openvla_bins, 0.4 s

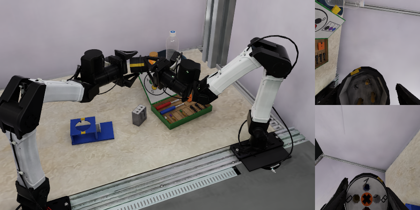R -37 -146 1163, -72 -53 45, 8 58 81, 56. L -80 -148 1158, 73 -39 56, -6 -85 -52, 79. Camera 909, -1 -77 -64

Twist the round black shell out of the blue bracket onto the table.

128 129 128 128 128 127 41 125 129 126 128 128 128 217
